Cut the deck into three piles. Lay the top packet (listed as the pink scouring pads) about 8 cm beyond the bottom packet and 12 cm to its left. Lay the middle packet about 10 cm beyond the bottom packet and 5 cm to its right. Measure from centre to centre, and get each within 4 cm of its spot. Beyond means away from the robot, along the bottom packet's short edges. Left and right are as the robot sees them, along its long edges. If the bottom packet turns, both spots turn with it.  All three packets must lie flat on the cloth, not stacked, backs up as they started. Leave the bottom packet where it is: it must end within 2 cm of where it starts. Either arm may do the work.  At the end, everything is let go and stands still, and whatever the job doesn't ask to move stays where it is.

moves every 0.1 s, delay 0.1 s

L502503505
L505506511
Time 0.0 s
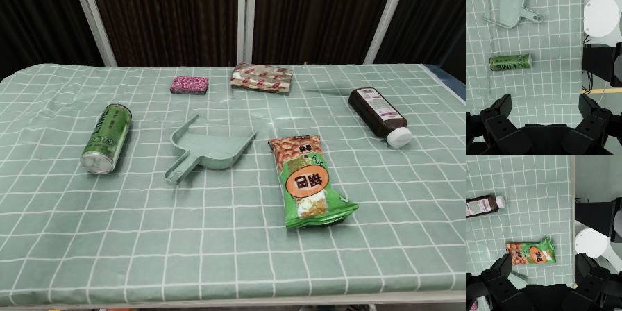C547 R558511301500600501497501400085e555428182 L434509306500600501498501400085e430427188

L510513523
L515520534
L517522535
L520525540497500500500
L522526543497500499500
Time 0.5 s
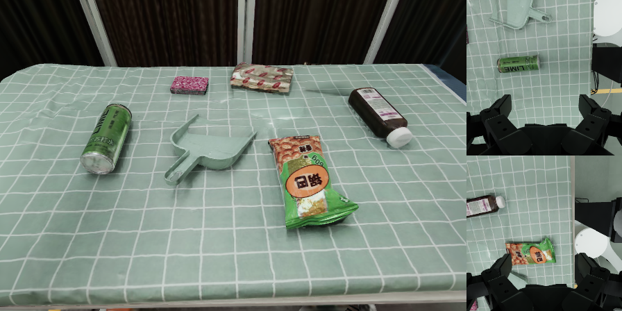C547 R558511301500600501497501400085e555428182 L436514314499600503496503400085e431424196

L523527546497500499500
L520523538497499499500
L520523538497499499500
L521524540498499498500
L523525544
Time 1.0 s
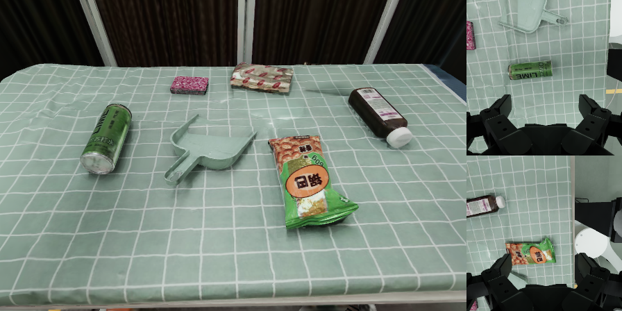C547 R558511301500600501497501400085e555428182 L441521327498600502495502400085e432420213

L520522537498498498500
L521523538498498498500
L521525540
L523526544498499499500
L520523537
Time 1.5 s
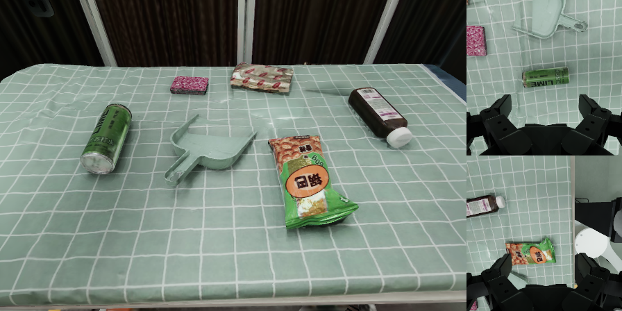C547 R558511301500600501497501400085e555428182 L446527340499600502494502400085e433419229

L521525539
L520526541
L521527545
L517523538
L518525540
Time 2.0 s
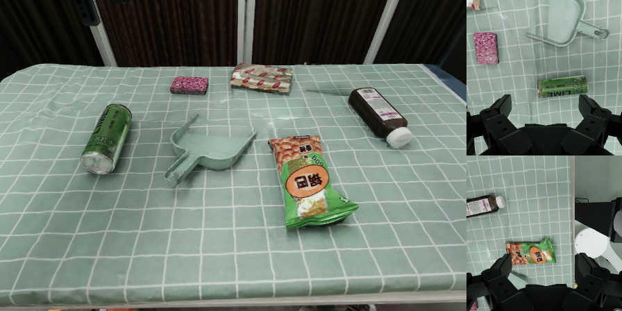C547 R558511301500600501497501400085e555428182 L452534352500600501494501400085e435422244

L518526541499500500500
L519527545
L516524538
L517526540
L517527542
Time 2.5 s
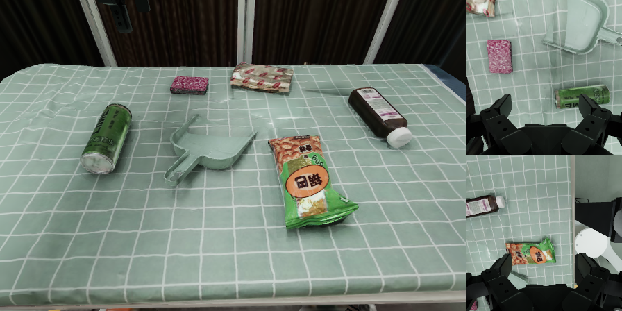C547 R558511301500600501497501400085e555428182 L458541364501600500494500400085e437427258

L518528546
L515525540
L515528540
L516530541
L516531542
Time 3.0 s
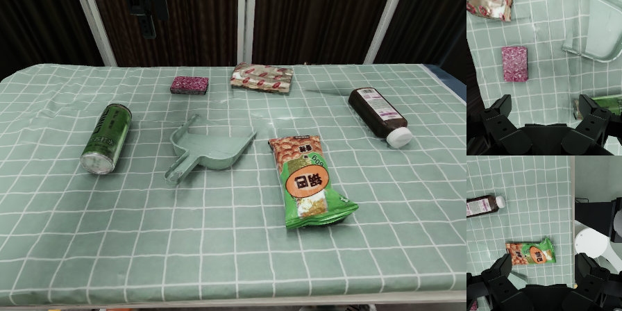C547 R558511301500600501497501400085e555428182 L463548376501600500494501400085e439434270

L516534540499500502500
L514534536
L511532530
L507525524
L504522518
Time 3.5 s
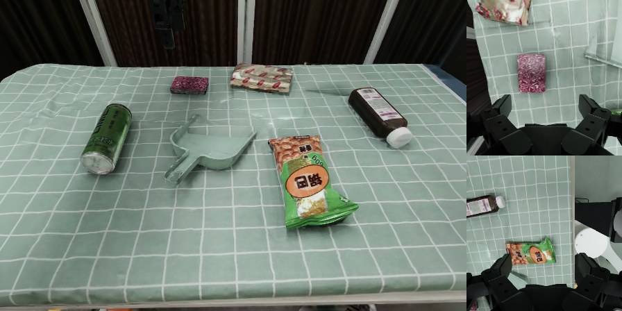C547 R558511301500600501497501400085e555428182 L467558386501600500493500400085e442443281

L502519513
L502517510
L501516508
L501516507
L501513506
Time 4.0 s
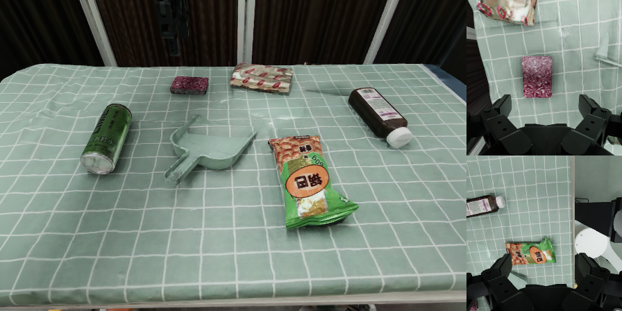C547 R558511301500600501497501400085e555428182 L468562389501600500493500400085e442447284

L501513506
L500514506
L500513506
L500511506
L500509506
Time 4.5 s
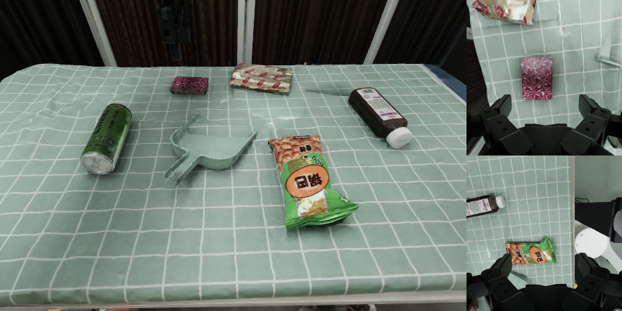C547 R558511301500600501497501400085e555428182 L468565389501600499493499400085e443449286

L500507506
L500507506
L500506505
L500505504
L500503502
